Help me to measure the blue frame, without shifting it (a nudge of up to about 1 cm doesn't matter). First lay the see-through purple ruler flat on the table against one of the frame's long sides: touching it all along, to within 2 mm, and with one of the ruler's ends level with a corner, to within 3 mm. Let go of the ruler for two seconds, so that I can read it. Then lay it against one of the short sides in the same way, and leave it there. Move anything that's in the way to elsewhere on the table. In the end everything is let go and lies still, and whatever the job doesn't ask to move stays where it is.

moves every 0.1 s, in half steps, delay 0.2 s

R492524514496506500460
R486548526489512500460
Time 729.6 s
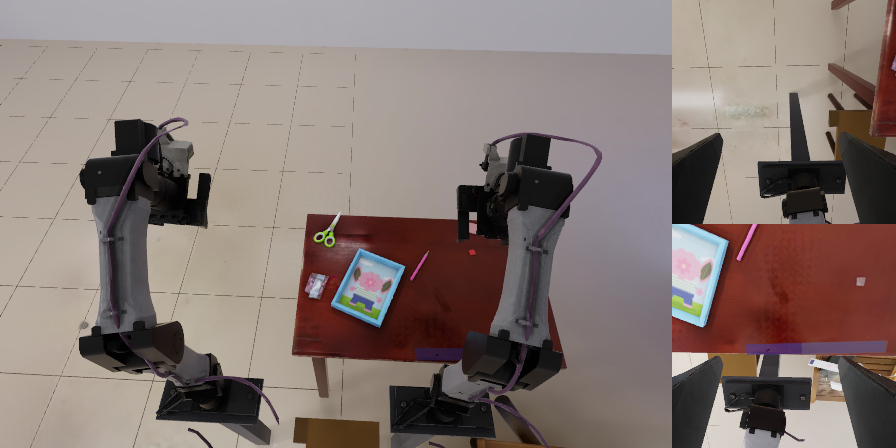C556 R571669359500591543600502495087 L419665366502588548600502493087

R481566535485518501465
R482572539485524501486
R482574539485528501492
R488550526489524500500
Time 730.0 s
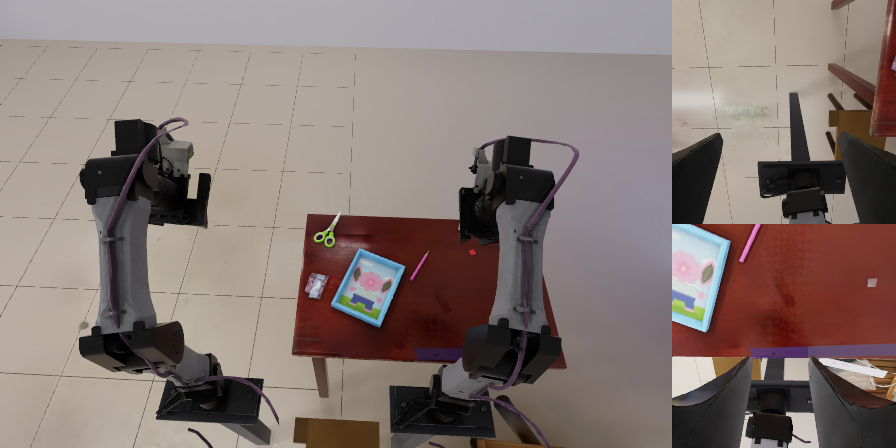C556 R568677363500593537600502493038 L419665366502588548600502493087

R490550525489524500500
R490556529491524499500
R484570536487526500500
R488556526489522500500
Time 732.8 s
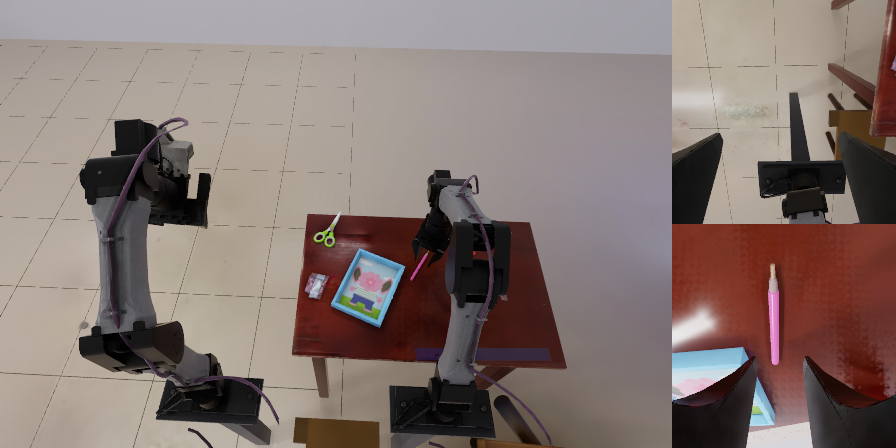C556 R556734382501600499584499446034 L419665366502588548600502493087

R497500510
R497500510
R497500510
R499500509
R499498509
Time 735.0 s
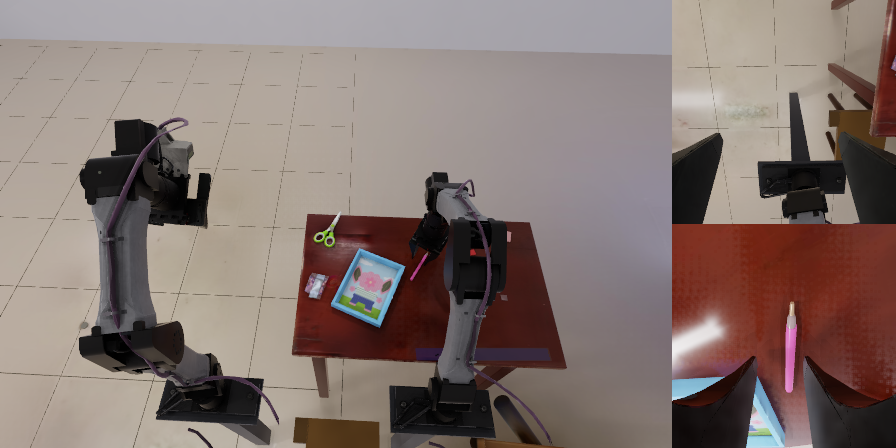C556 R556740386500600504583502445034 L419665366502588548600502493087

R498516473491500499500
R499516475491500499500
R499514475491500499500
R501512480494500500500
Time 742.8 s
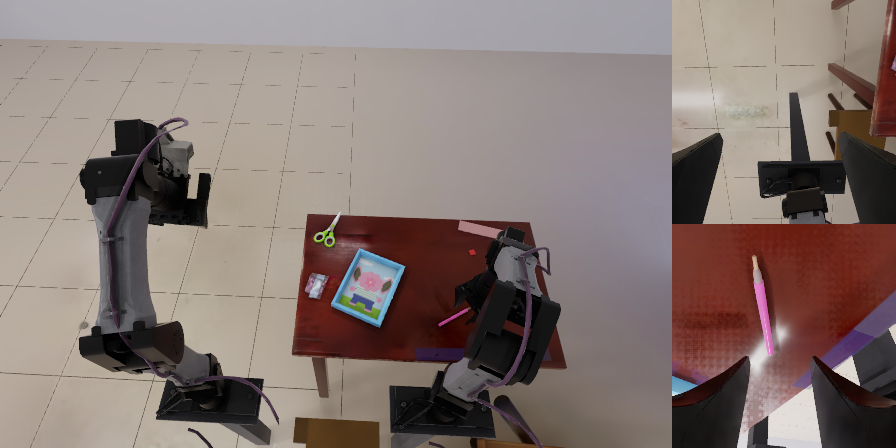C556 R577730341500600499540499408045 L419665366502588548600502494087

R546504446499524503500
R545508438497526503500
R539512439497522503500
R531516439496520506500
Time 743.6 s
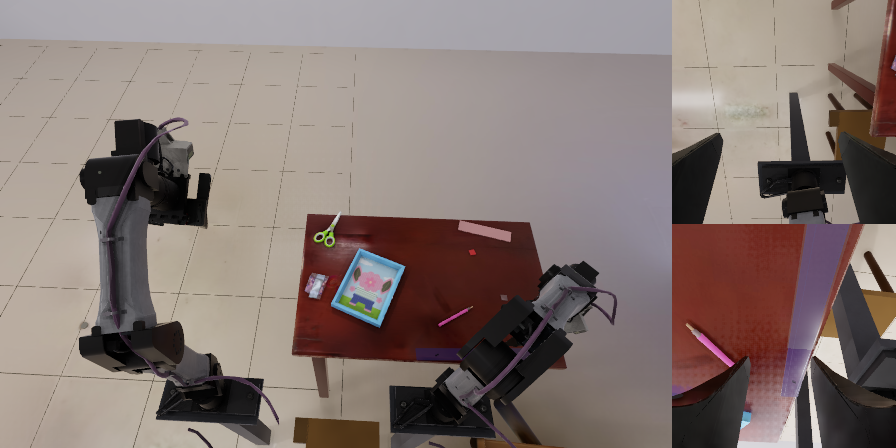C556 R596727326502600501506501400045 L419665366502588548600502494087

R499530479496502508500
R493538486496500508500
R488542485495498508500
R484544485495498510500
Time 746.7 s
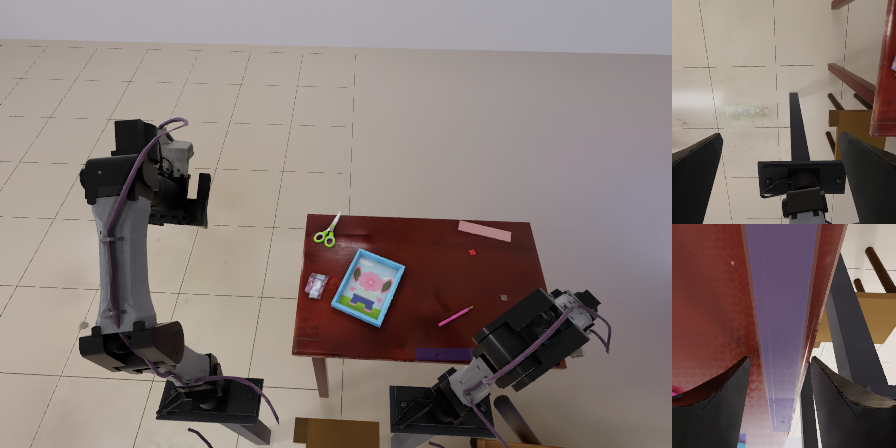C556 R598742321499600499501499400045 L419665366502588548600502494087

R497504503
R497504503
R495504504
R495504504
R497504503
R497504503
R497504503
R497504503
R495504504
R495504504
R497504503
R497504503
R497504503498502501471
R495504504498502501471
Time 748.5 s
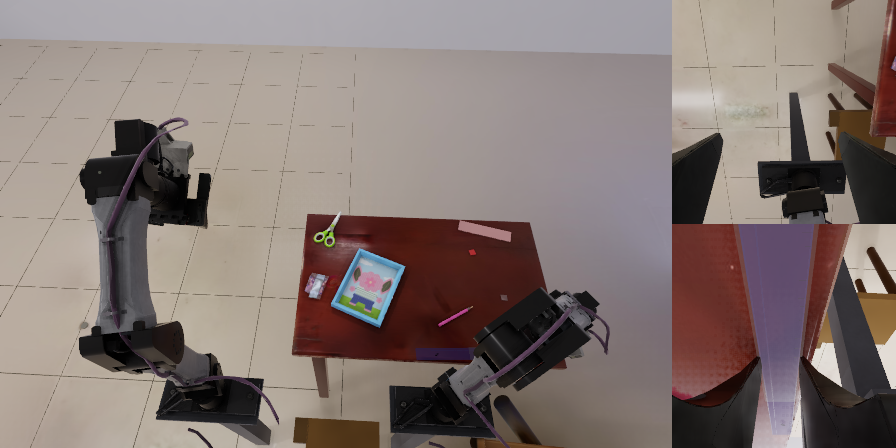C556 R598742321499600500500500400028 L419665366502588548600502494087

R496498501
R496494501
R496472501
R498452501
R507430506
R526412518506500487490
R521418539508492482490
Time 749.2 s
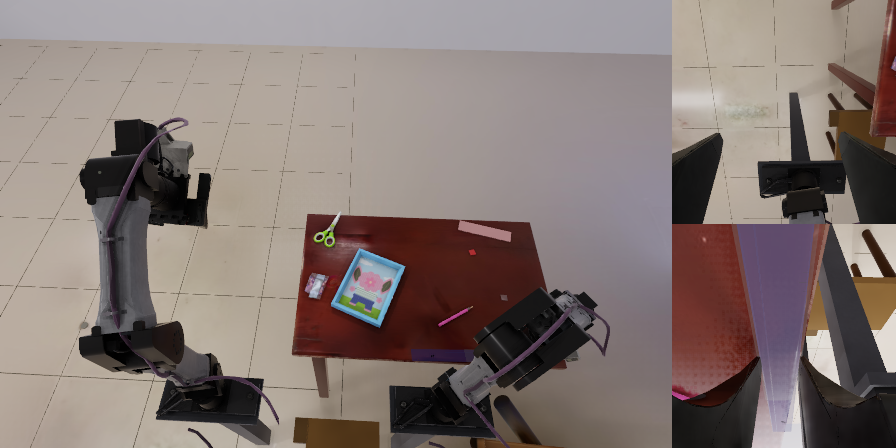C556 R594740319492600496500496400028 L419665366502588548600502494087

R508432555509482484490
R487450569508472486490
R480460578508468488490
R485466568508474488490
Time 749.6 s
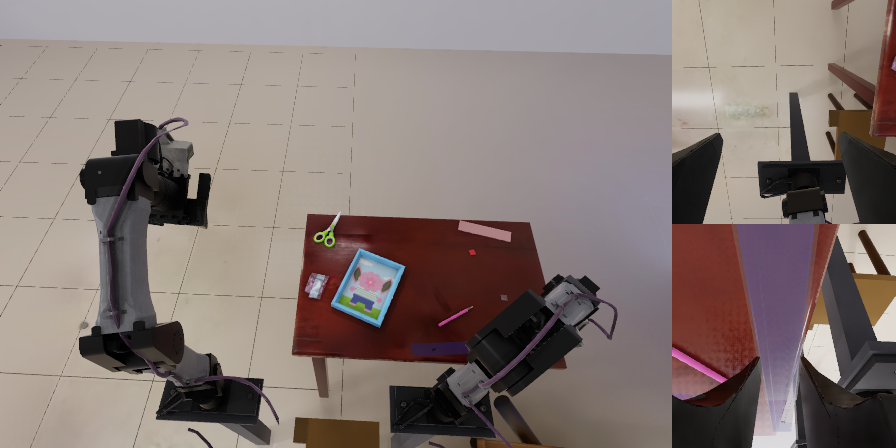C556 R593732323494600496507496400028 L419665366502588548600502494087

R481472569507474491490
R474476574506472493490
R478478566504474494490
R476480569504474494490
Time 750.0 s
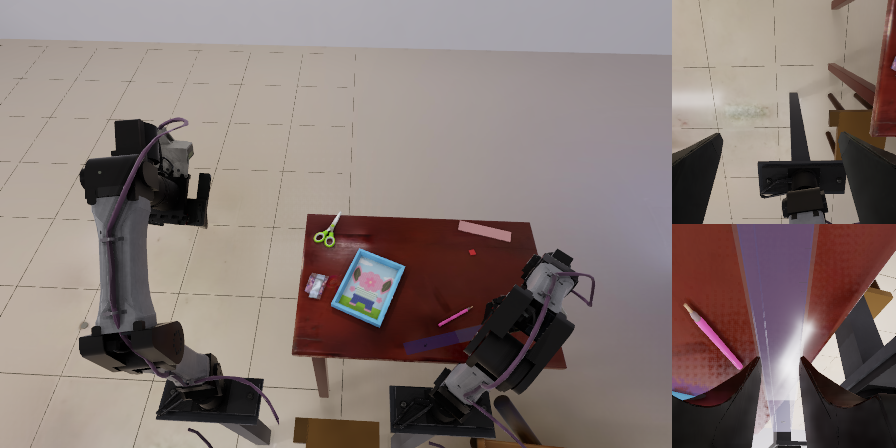C556 R588730333497600497525498403028 L419665366502588548600502494087

R472480574507470495490
R476480569507474495490
R473480572507472495490
R470480580507470495490
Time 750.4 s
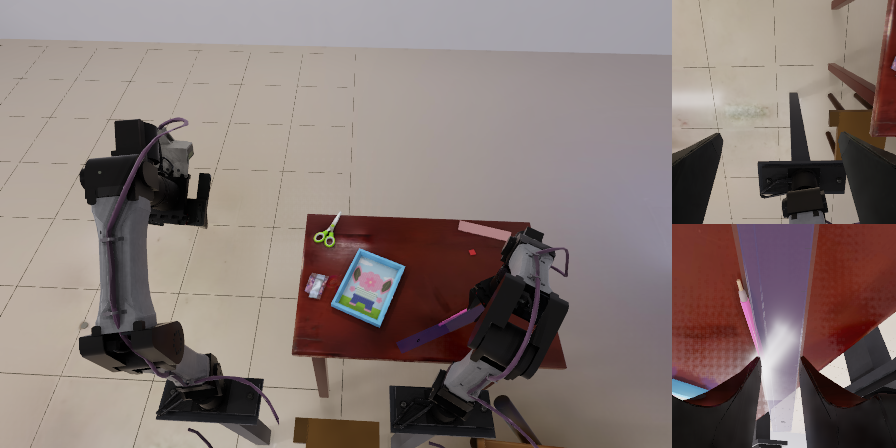C556 R581730342498600496541498409028 L419665366502588548600502494087

R473480572507472495490
R471480571505470496490
R468480576506468498490
R471480571507470497490
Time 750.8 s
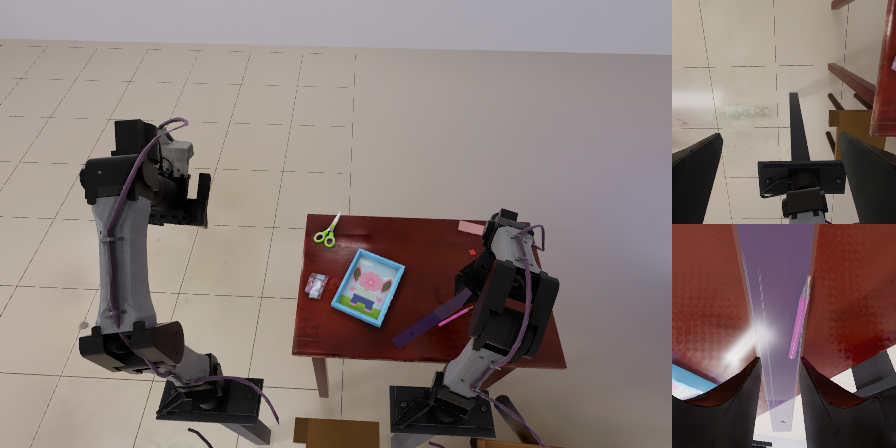C556 R575730352498600496555498417028 L419665366502588548600502494087

R469482571507466497490
R464480575507464497490
R469480571507466497490
R466480570506464498490
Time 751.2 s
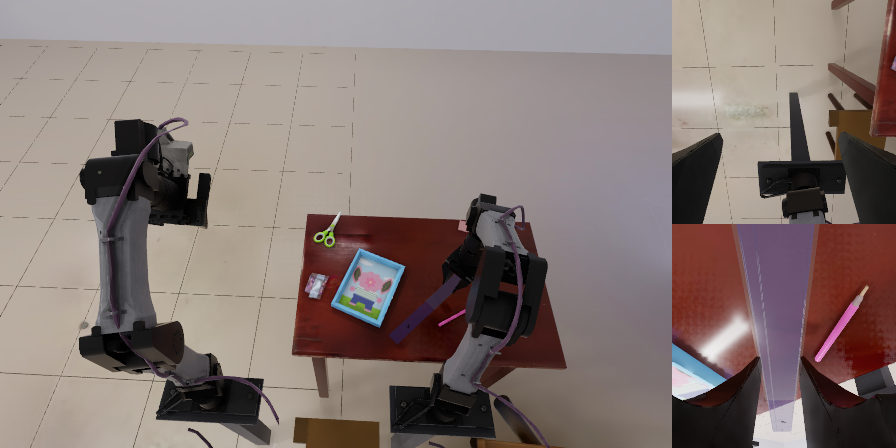C556 R570730362499600496568498426028 L419665366502588548600502494087

R464480575506462498490
R468482569507466497490
R466492570508464499490
R468500569506466500490
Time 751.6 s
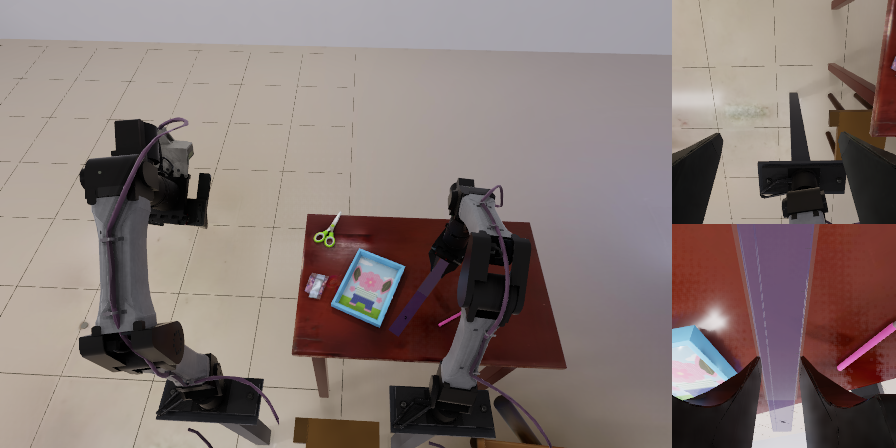C556 R563730372499600497580498440028 L419665366502588548600502494087

R471502564506468500490
R477514543504476499490
R489518528506484500490
R494520524506490500490
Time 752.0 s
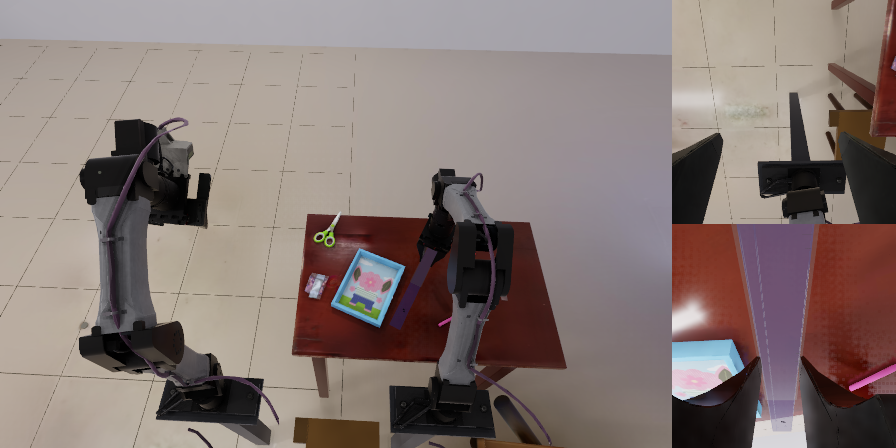C556 R558733381500600497588499452028 L419665366502588548600502494087

R497512514504494499490
R489512504
R484510502
R481512501
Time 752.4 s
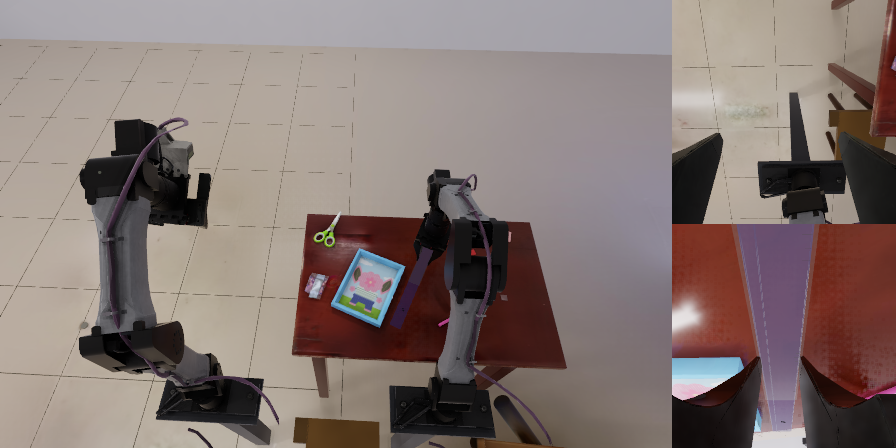C556 R557737384500600499589500455028 L419665366502588548600502494087

R481512501
R483512500
R483510500
R483510500
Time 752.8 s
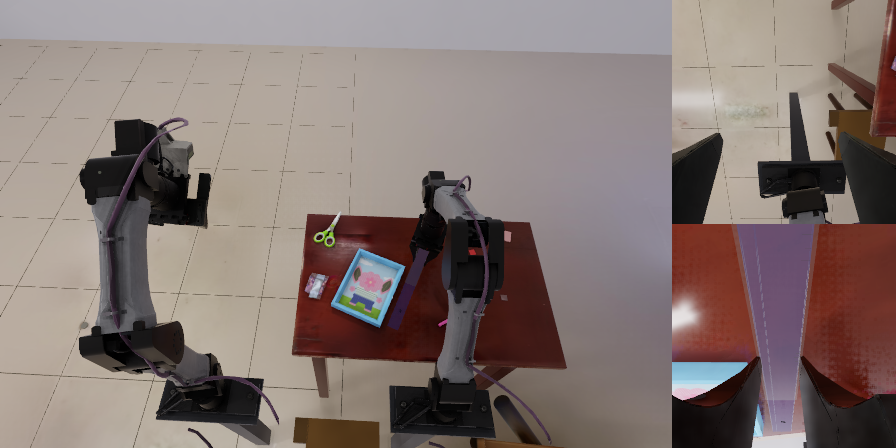C556 R555739384500600499590500457028 L419665366502588548600502494087

R487506500
R494504500
hold
hold
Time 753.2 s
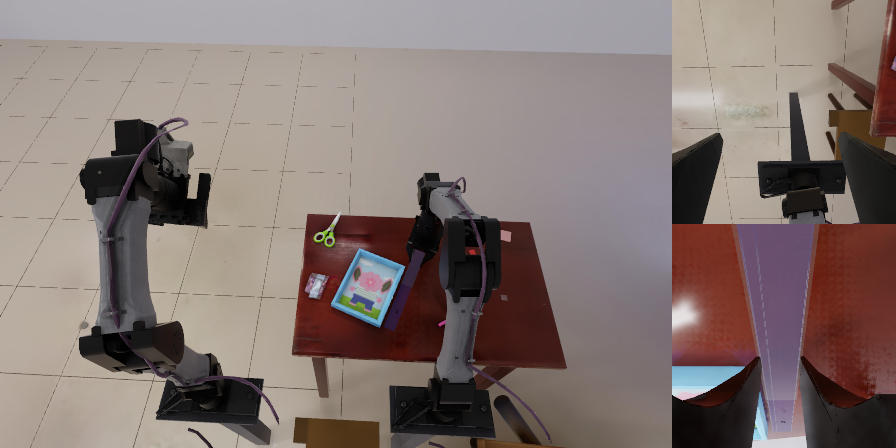C556 R553740384500600499590500457028 L419665366502588548600502494087

hold
R492502501
R487504500
R485506501
R487508500
R489510500
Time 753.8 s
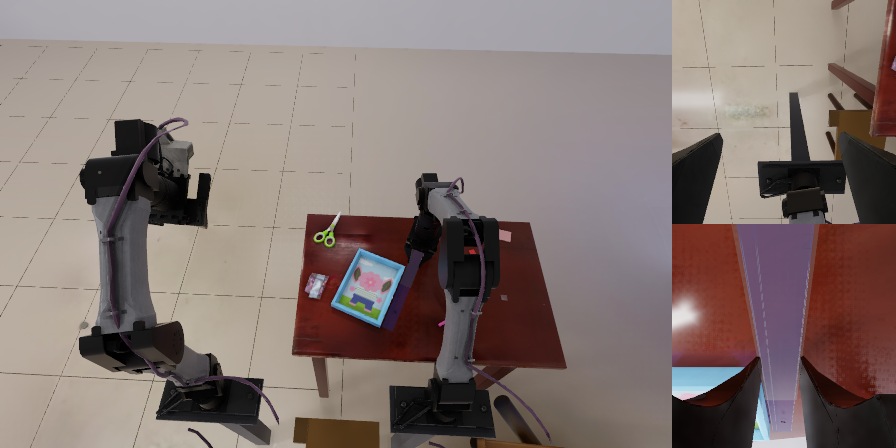C556 R552740384500600499590500457028 L419665366502588548600502494087

R493508498
R496504500
R496502501
hold
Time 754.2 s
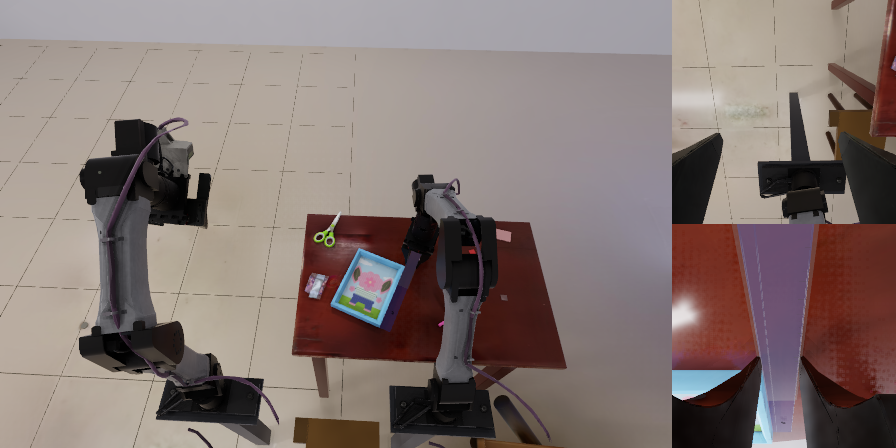C556 R550742384500600499591499457028 L419665366502588548600502494087

hold
hold
hold
hold
hold
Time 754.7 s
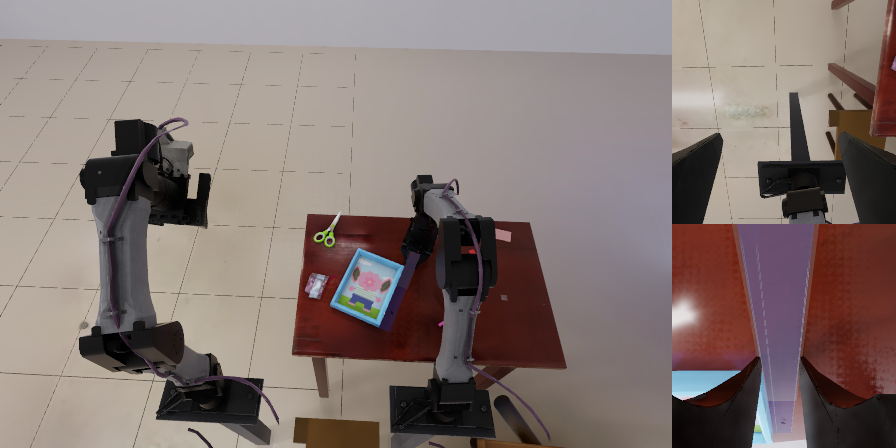C556 R550742384500600499590499457028 L419665366502588548600502494087

R501500502500500500528
R501500502500500500528
R502498499500500500520
hold
hold
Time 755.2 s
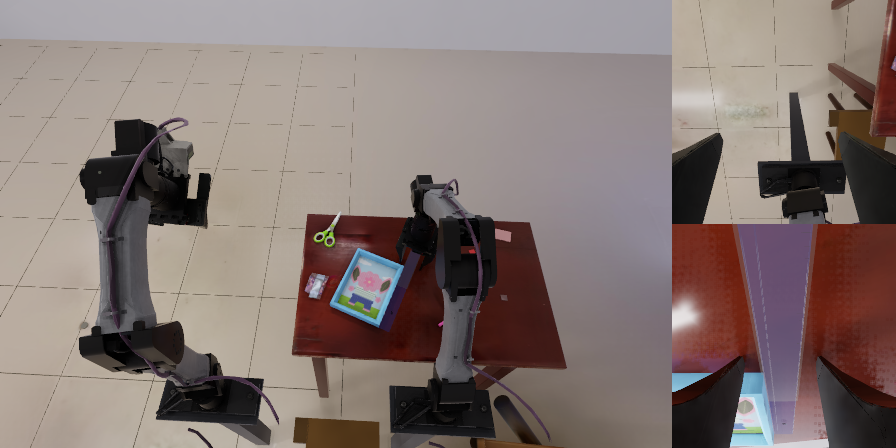C556 R550742384500600499590499457054 L419665366502588548600502494087

hold
R502486499
R502476499
R501466502
R501456508
R501458519509498501500
R501464521511498500500
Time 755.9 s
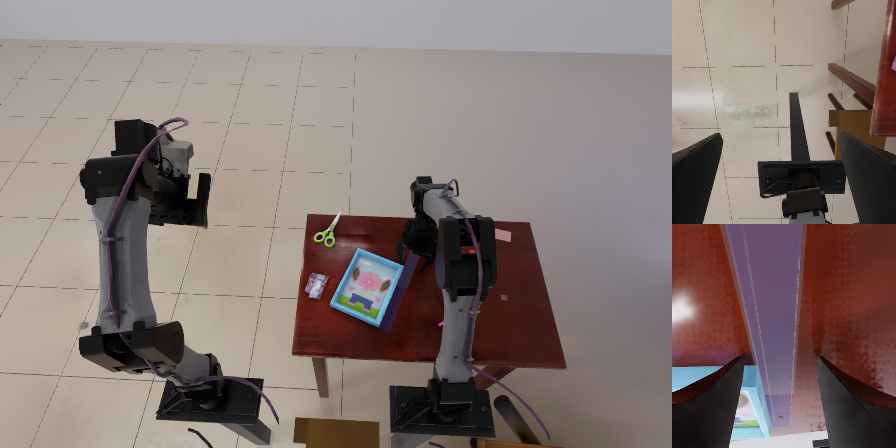C556 R550741382500600495590497457055 L419665366502588548600502494087

R501468519509498501500
R501468519509498501500
R501468519509498501500
R500472517509498501500
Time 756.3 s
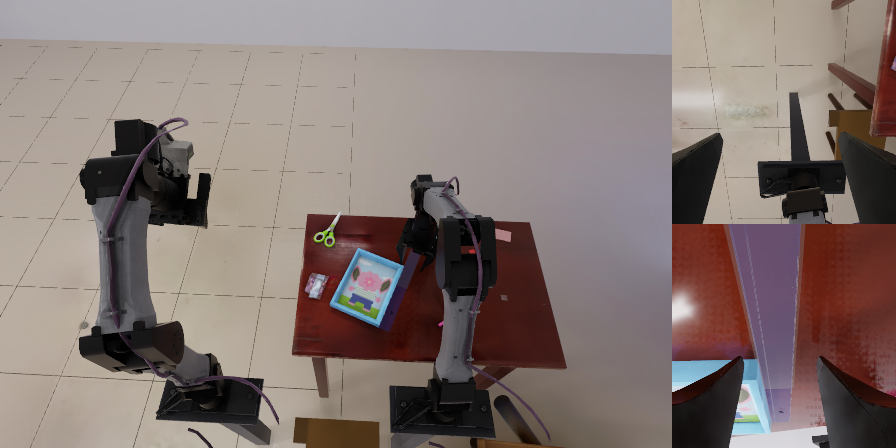C556 R550740382500600494590497457055 L419665366502588548600502494087

R501476515509500501500
R501480508506498500500
R501482508506498500500
R500484506
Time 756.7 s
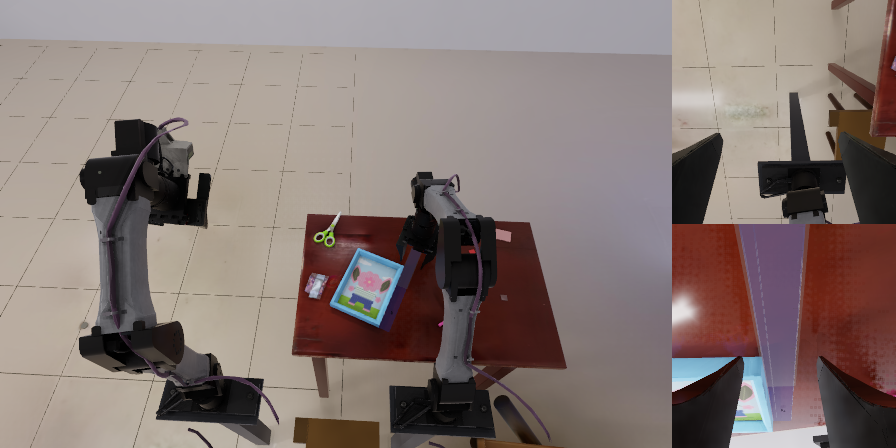C556 R550739383500600496590498457055 L419665366502588548600502494087

R501490504
hold
hold
hold
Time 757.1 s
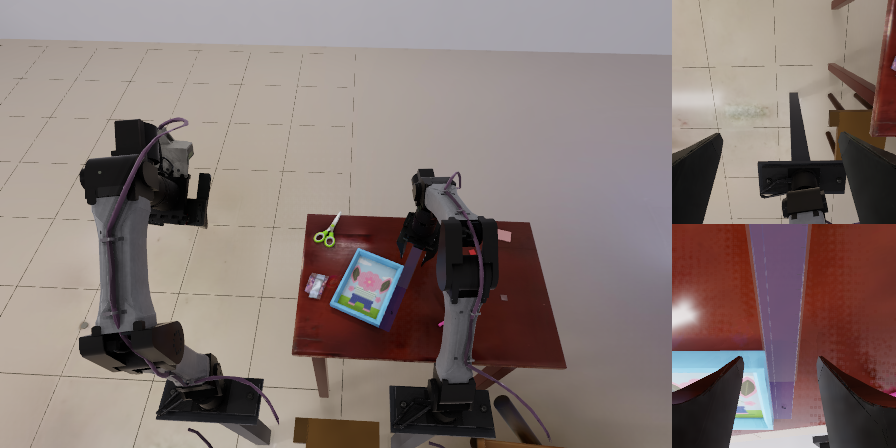C556 R550736384500600499590499457055 L419665366502588548600502494087

hold
hold
hold
hold
hold
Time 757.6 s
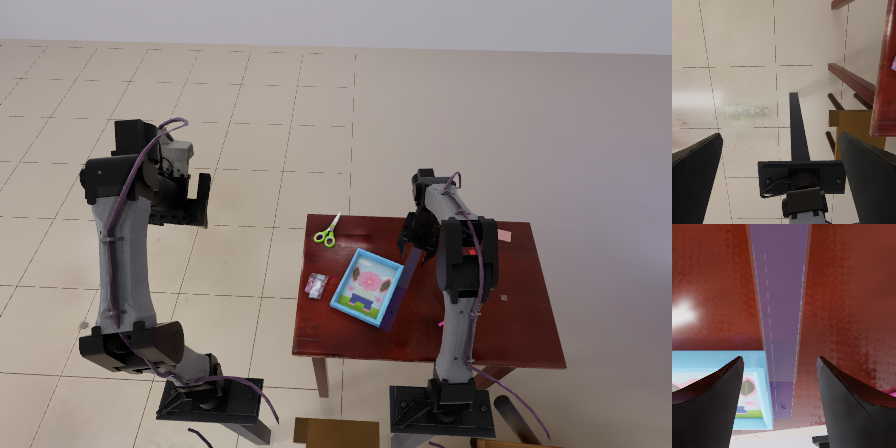C556 R550736384500600499591499458055 L419665366502588548600502494087

hold
hold
hold
hold
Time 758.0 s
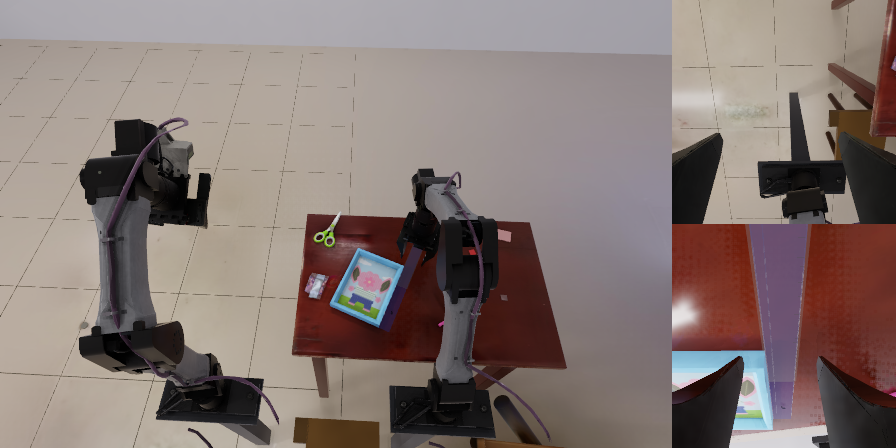C556 R550736384500600499591499458055 L419665366502588548600502494087

hold
hold
hold
hold
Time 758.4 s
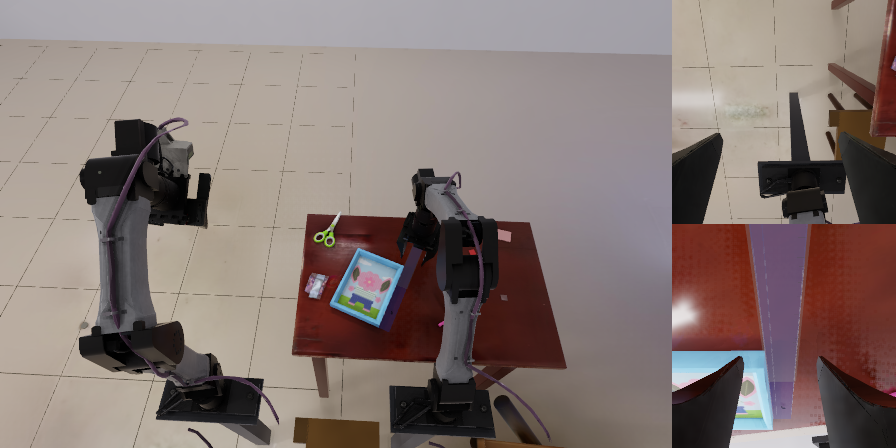C556 R550736384501600499591499458055 L419665366502588548600502494087

hold
hold
hold
R503512497
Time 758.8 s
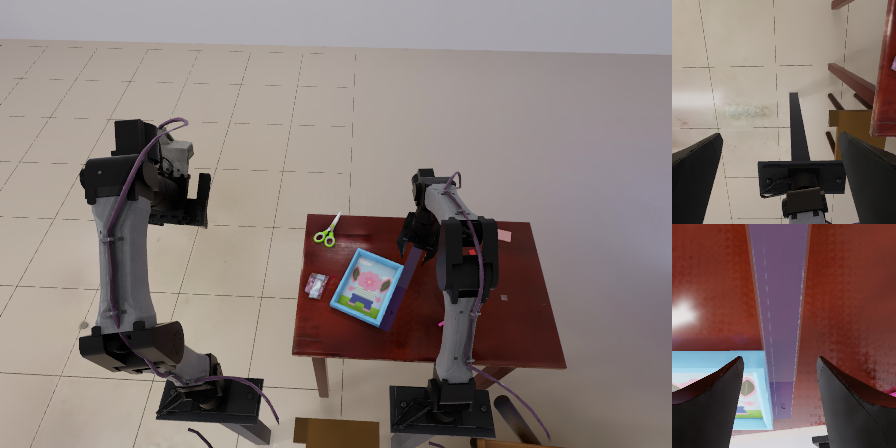C556 R550736384501600499591499458055 L419665366502588548600502494087

R507518497501502502500
R507524495
R506530487
R506532483
R504534483494502500500
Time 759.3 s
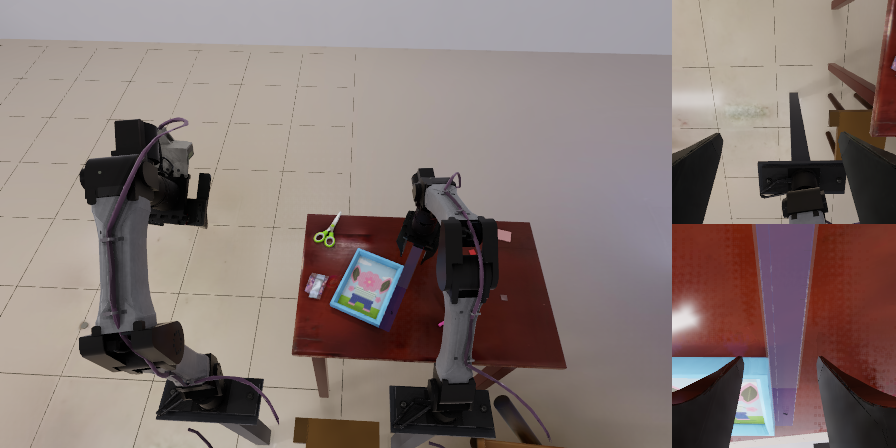C556 R550737386500600502591500458055 L419665366502588548600502494087

R504536482494502500500
R504536482492502501500
R505532479492502501500
R504528482492502501500
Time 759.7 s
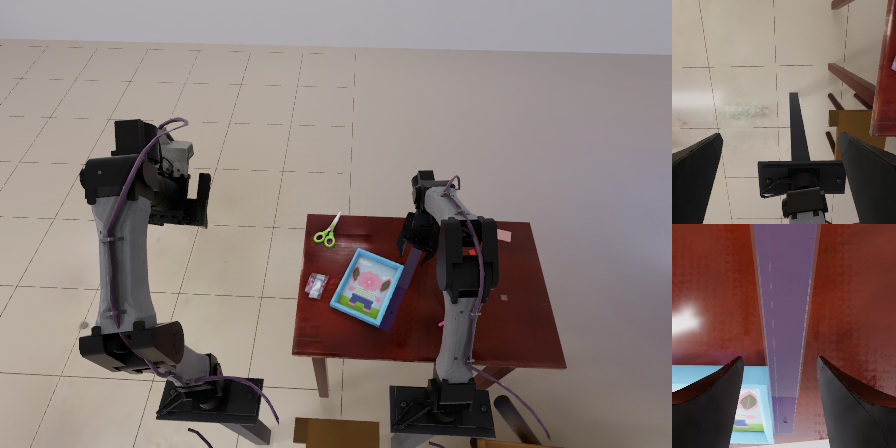C556 R550739386500600503591501458055 L419665366502588548600502494087

R504526482492502501500
R504526482492502501500
R504526482492502501500
R504526482492502501500
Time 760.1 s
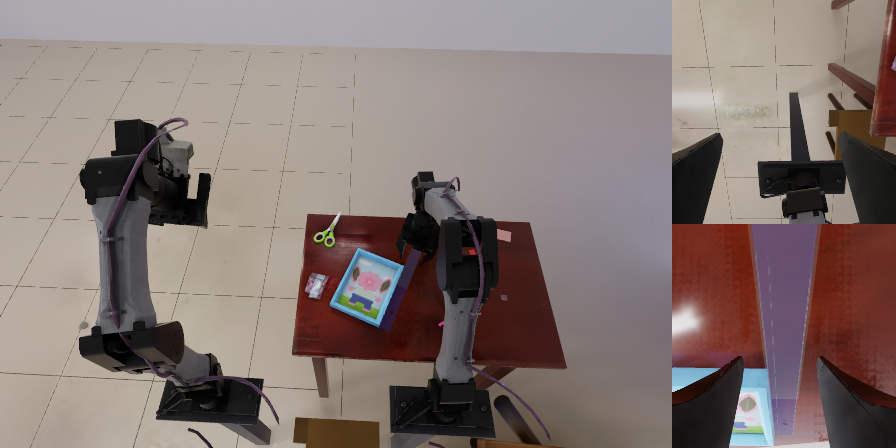C556 R550740386500600503591501458055 L419665366502588548600502494087

R504520483492502501500
R503516490494502502500
R500514494
R498512494
